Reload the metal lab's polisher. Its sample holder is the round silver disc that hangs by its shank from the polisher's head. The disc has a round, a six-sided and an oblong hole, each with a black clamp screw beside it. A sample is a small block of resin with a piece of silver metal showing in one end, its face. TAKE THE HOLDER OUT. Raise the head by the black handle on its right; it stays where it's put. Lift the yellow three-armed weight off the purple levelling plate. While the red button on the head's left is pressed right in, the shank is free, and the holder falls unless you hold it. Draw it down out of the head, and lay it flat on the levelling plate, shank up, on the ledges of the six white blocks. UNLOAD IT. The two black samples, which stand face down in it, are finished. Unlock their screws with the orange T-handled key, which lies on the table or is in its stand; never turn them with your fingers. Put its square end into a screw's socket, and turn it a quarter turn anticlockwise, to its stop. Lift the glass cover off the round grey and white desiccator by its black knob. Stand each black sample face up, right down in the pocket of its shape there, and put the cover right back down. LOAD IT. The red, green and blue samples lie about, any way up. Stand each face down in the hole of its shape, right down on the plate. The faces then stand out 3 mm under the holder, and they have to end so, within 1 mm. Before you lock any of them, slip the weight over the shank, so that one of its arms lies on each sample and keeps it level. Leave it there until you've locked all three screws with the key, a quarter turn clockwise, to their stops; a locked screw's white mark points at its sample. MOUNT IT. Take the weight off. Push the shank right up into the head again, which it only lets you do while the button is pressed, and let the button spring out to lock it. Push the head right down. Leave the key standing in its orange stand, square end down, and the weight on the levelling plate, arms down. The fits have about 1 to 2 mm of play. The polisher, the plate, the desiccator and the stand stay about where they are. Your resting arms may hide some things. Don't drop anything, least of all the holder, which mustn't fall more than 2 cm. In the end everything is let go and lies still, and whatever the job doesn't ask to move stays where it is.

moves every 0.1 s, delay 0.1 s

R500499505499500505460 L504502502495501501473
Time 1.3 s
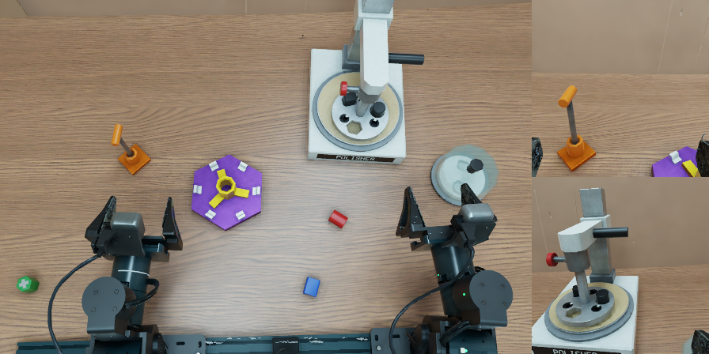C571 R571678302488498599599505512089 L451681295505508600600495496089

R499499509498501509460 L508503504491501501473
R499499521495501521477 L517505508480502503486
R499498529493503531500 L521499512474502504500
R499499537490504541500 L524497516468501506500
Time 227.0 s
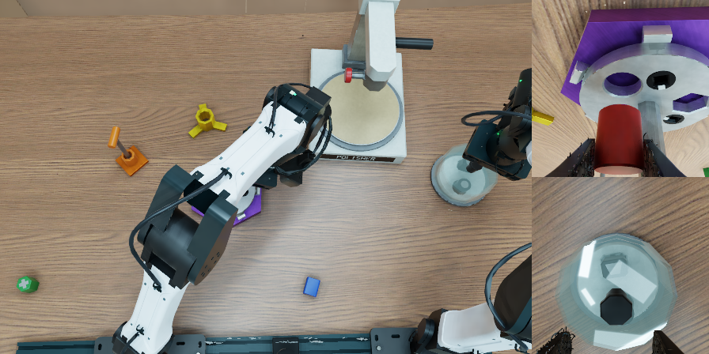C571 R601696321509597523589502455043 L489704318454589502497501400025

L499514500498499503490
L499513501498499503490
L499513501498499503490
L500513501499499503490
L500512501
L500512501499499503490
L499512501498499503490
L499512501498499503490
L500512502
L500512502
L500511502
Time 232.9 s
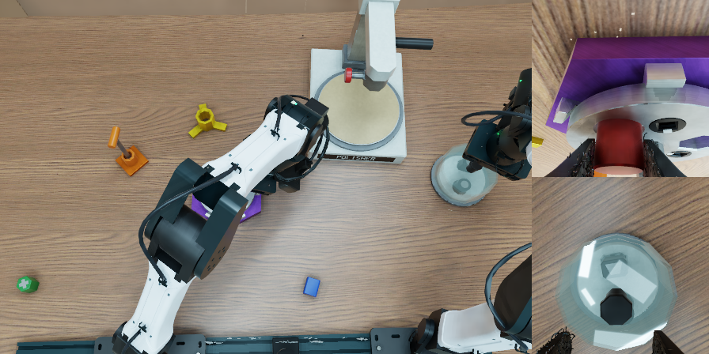C571 R601696321509597523589502455043 L489712318452588501498500400025

L499504499
L500503499
L500503500
L500503500
L500503500
L500503500
L500503500
L500502500
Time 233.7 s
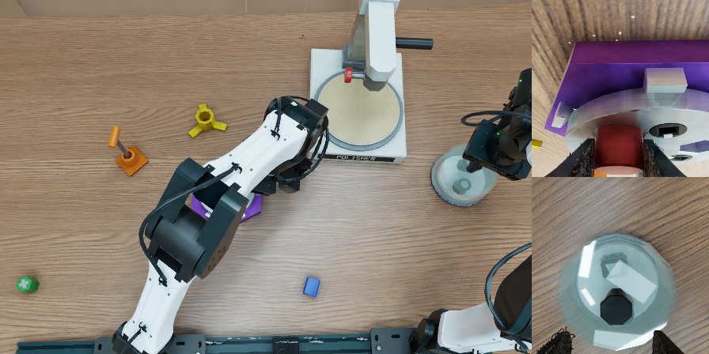C571 R601696321509597523589502455043 L489713318452587501498500400025

hold
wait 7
R493501496499500500511 L500501500500500499518
R486502492499500500511 L500501500500500499518
R470505481498500501505 L500501499500500500515
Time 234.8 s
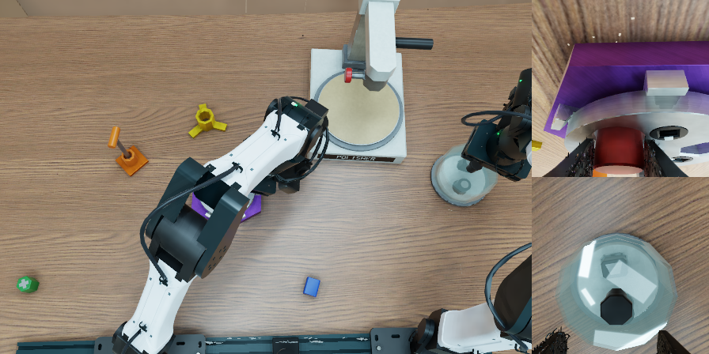C571 R600696322509597523590502456054 L488713318451587501497500400041

R455508470497501502500 L500501498
R444508462495501502500 L507493499500499497500
R440508459493502503500 L514486501500499495500
R439510457490503503500 L518471500501496494500
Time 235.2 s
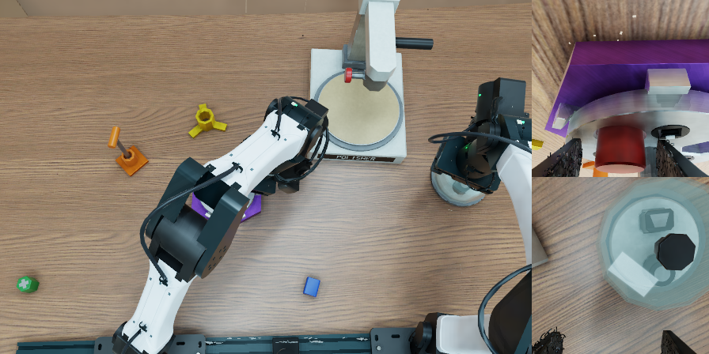C571 R582698312504598519592503461054 L489712318451587500497499400042

R441511457489504504500 L522461500503494493500
R441512457487504504500 L519450496508487488500
R440512456485504506500 L516443493512479484500
R438512455483504507500 L505436489517470479500
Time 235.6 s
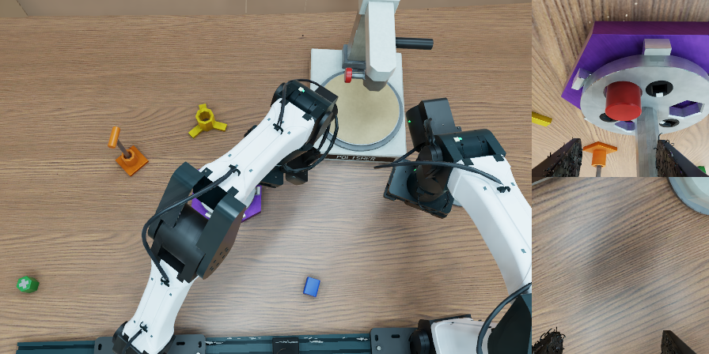C571 R561701300500600505594501466054 L492701317454589497505500400042

R437514454480503508500 L500426490523463474500
R437516454476502509500 L493429487524458471500
R436514455475502510500 L486442484521456471500
R441514460477502510500 L484465480518455471500
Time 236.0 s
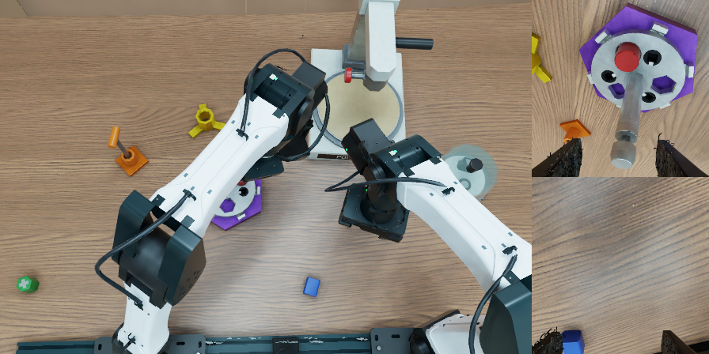C571 R541705285494598482595500470054 L489681314476597507542517411042

R446514463480502509500 L485479478516456470500
R461519469485503506500 L481495473514457470500
R472523475490503505500 L477505471513458469500
R486521481493504502500 L474516467511462471500
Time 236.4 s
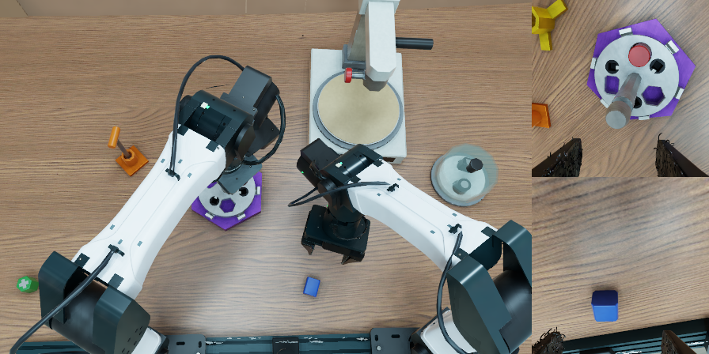C571 R526710277486594468596505472054 L482681308498598521579515440042

R497520480493504499500 L473523466509467474500
R500513486495503498500 L478521470505476481500
R502509489496502498500 L483517476502484486500
R503507491496502498500 L494507487502491490500
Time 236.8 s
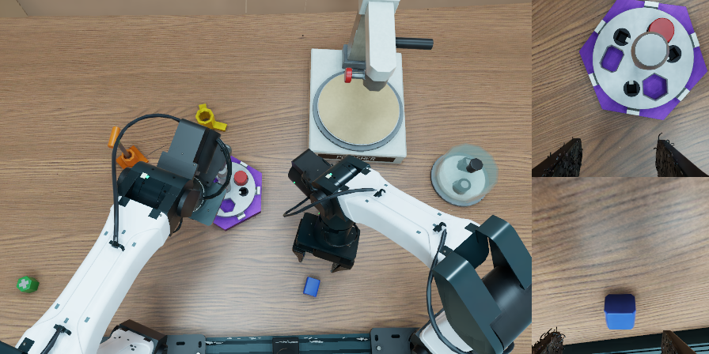C571 R525713274485593466595505470054 L472691299508595530594503466042

R503507491497502498500 L500500493502495493500
R503507492497502498500 L503494497502497494500
R503507492497502498500 L503493498502498495500
R503506492497501498500 L503493498503498495500
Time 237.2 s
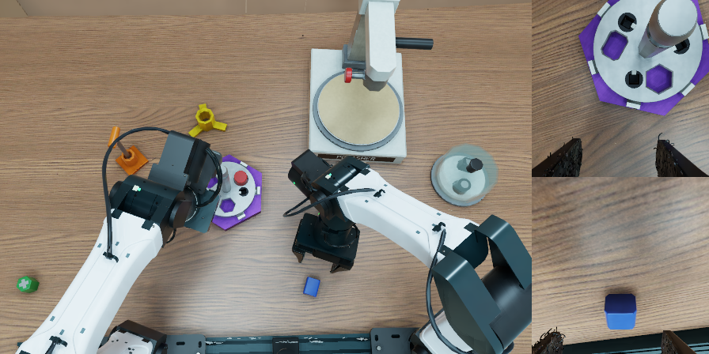C571 R524714274484593466595505469054 L471692298509595529595501469042

R503506492497501498500 L502493498503498495500
R503506492497501498500 L502493498503499496500
R503506492497501498500 L502493498503499496500
R503506492497501498500 L502493498503499496500
R503505493497501498500 L502493498503499496500
R502503496 L502493498503499496500
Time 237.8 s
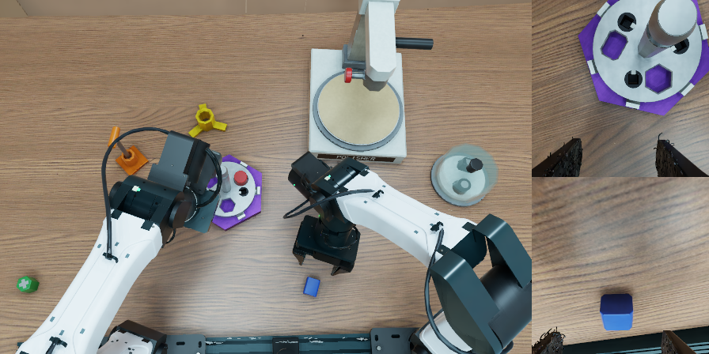C571 R525715273486592464595503469054 L471692298509595529595500469042

R501502498 L502493498503499496500
L502494499502499496500
L502497499501499497500
hold
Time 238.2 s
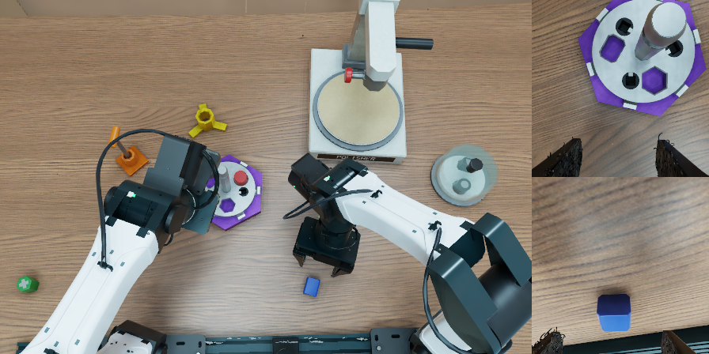C571 R525715272486592463595502469054 L472691297512594532595498470042

hold
hold
hold
hold
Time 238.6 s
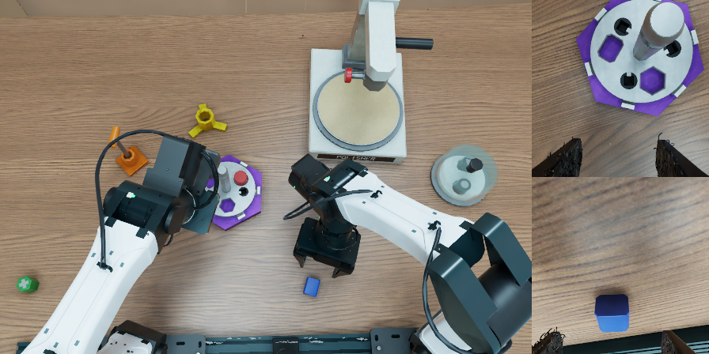C571 R525715272486592463595502468054 L472691297512594532595498470042

hold
hold
hold
R499502499496499502500 L492502498497501502512
R498504498491497503500 L484504495494503504512
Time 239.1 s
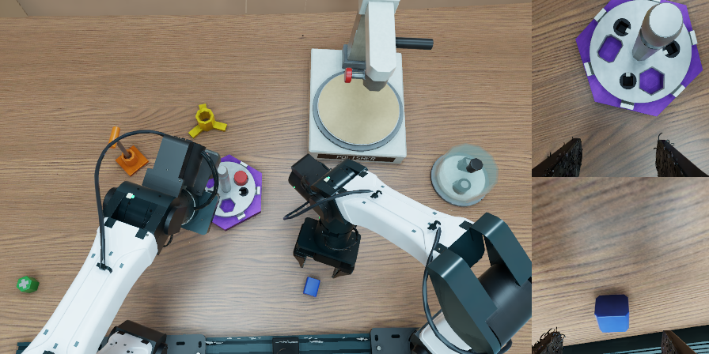C571 R525715272486591462595501468054 L472691297513594532596497471047

R497506498488496505500 L465507488488507509506
R495503501488495507500 L453508485484511512500
R494498505493496507500 L441508484480516514500
R494495507498497506500 L435507486479520515500
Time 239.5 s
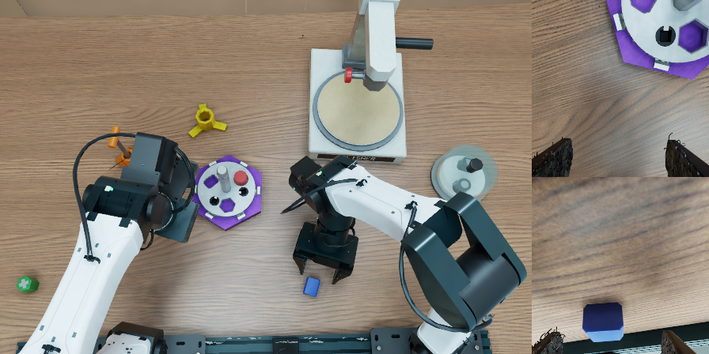C571 R525719269486585449596498471054 L457694290504599512595500470053

R495493506501497505500 L429506485478523516500
R496493507501498504500 L425506484477524517500
R497494507501499503500 L421506482475525518500
R497494507501499503500 L418506481474525519500
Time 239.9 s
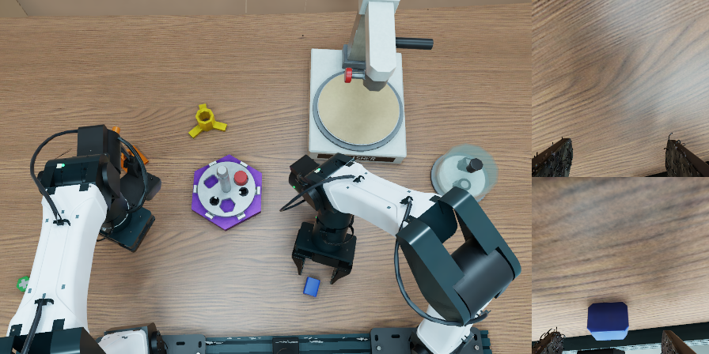C571 R525719269485584448596500472054 L435698284492599488590502457053

R497494507501499503500 L417505479472525520500
R498494507501499503500 L415503478471524520500
R498494507 L420505479473522518500
R498495507 L425507480475520517500
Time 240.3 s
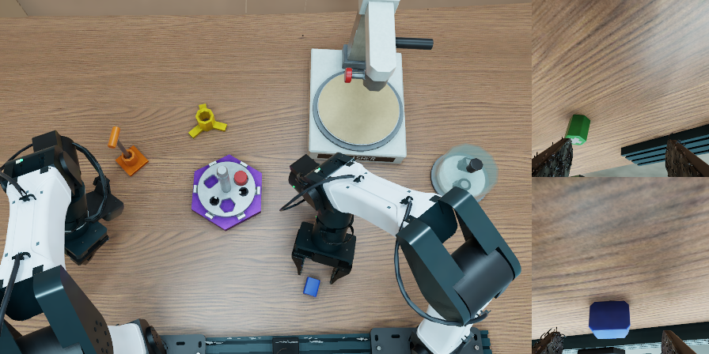C571 R525719269485584448596500472054 L411702277473590467581503442053

R498495507 L442511479479516512500
R498495507 L457516475481513508500
R498495507 L474516478484510503500
R498495507 L484513482487508501500
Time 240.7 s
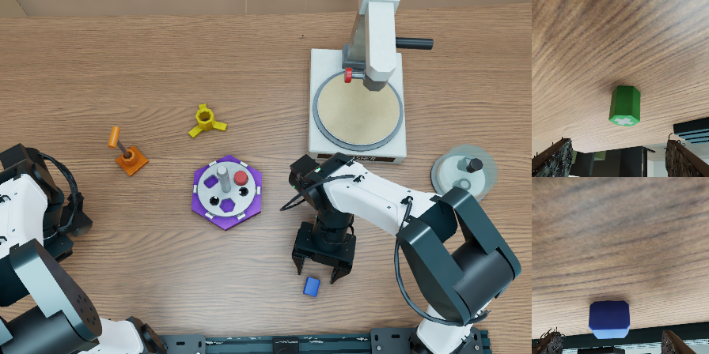C571 R525718270484584448596501472054 L396707273460583461575506434053

R498496505 L492507489490506500500
R499497503 L495504492492504500500
R499498501 L496502494493503500500
L497502495493502500500
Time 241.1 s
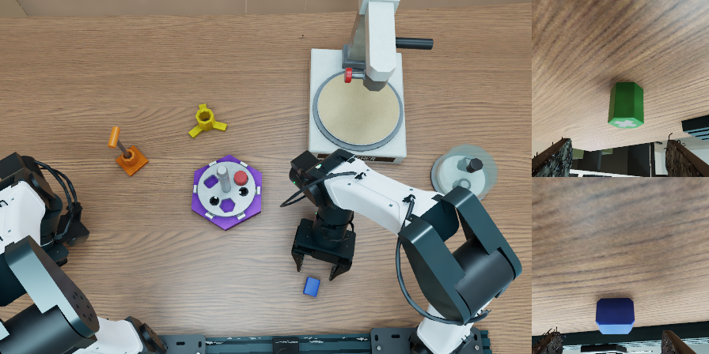C571 R524718271483584448596502473054 L394708271458582460573503431053

L497503495493502500500
L497503495494502501500
L497502496494502501500
L497502495494502500500
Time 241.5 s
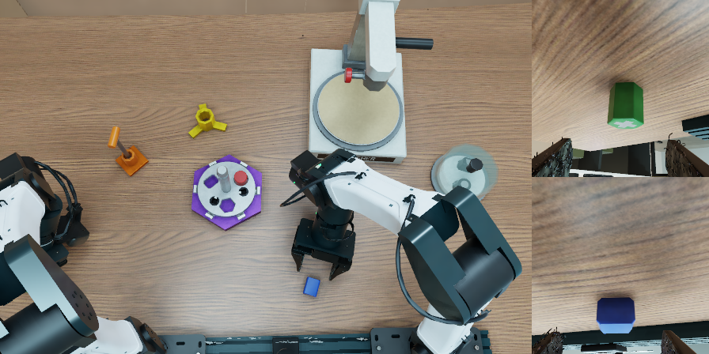C571 R524717271483584449596502473054 L394709271458581459572503431053

L497501496494502500500
L497501496494502500500
L497501496495502501500
L497501496495502501500
L497501496494502500500
L497501496495502500500
L497501496495502501500
L497501496495502501500
L497501496495501501500
L497501496495501501500
L497501496495501501500
L497501496495501501500
L497501496495501501500
L497501496495501501500
L497501497495501500500
L498500498497501500500
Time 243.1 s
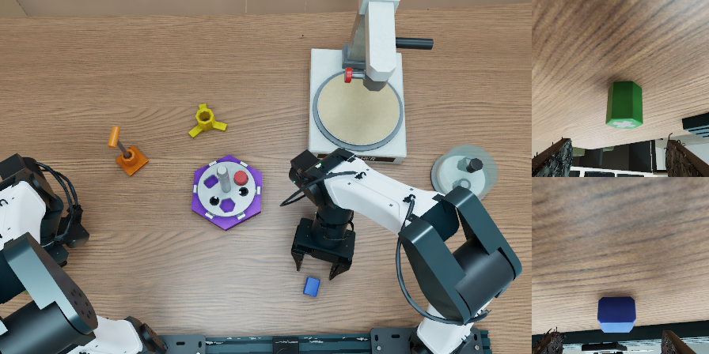C571 R524717271483584449596502473054 L394709270458580457572501431053

L498499500
L498498500
L498498501
R500503498 L497502499499502500500
R500506496 L496505497
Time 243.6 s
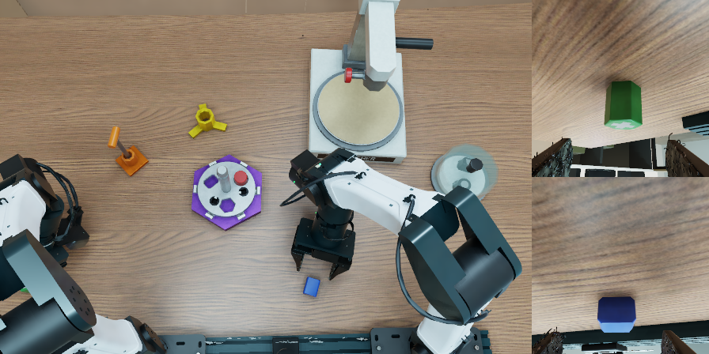C571 R524717271483584449596502473054 L394709270458579457572501431053

R499511492 L494512492499505500500
R499516488499501500500 L493517488498507499500
R502516485498502499500 L493516487497508498500
R502515483497502498500 L494512489496508498500
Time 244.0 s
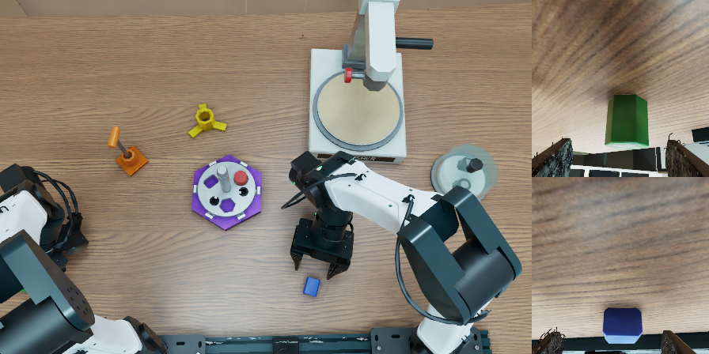C571 R523720271481585450596506472054 L391715268455580459570502428053

R502512485497502497500 L495507493497507499500
R501510487497502497500 L497504494497505499500
R502508489498502497500 L499501496498503499500
R502507490498501497500 L499499498
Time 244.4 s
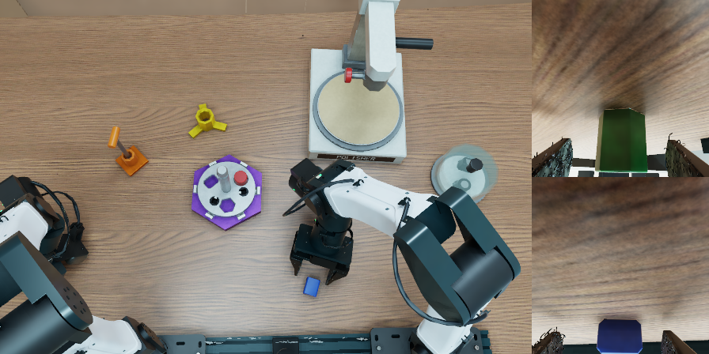C571 R523722269480584450596505471054 L390717266454579459566500425053

R503506491498501497500 L499498499499502500460
R503506492498501498500 L499498500500501500460
R503506492498501498500 L499498500500501500467
R503506492498500498500 L500499500500501500473
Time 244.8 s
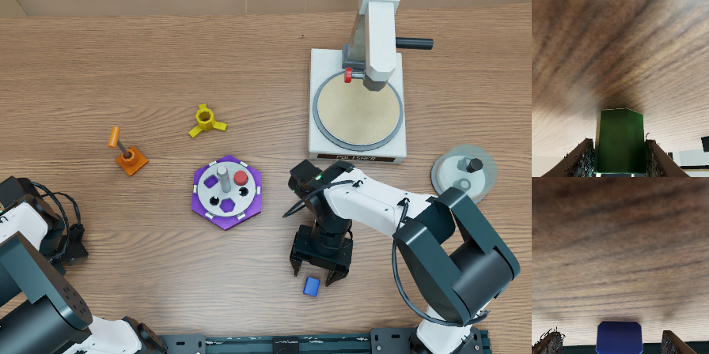C571 R523722269480584450596505471054 L390717266454579459565499424028

R503506492498500498500 L500499500500501500473
R503506492498500498500 L499498500500501501473
R503506492498500498500 L500498500
R503506492498500498500
R503506492498500498500
R502505493
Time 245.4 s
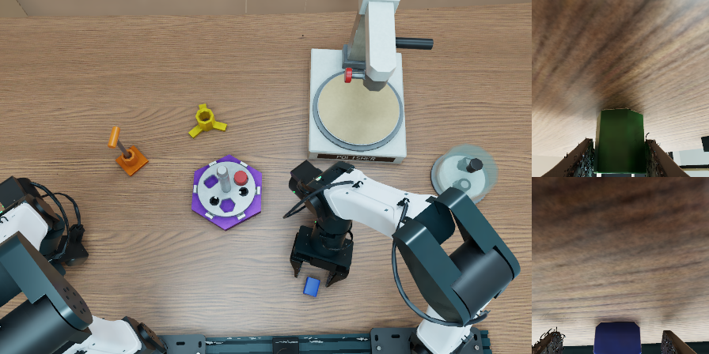C571 R523723268481584449596505471054 L390717266454579459565499424028

R501503496
R501502498
L497490504502501501490
L494481508503500501490
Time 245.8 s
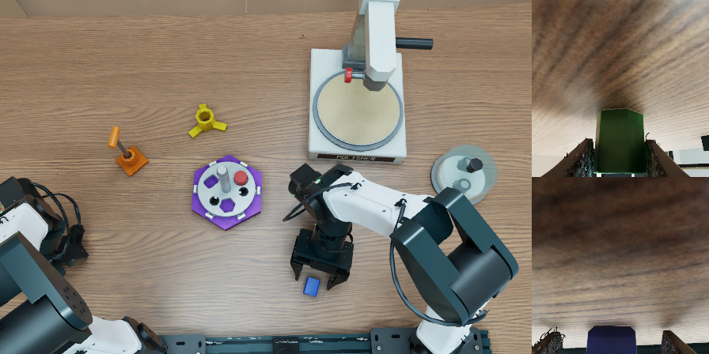C571 R524723267481584449596504471054 L390717265454579459565499424028

R500501499 L494470508503500502490
R500501499 L493462510504500502490
L495468507504500502490
L498477504503500501490
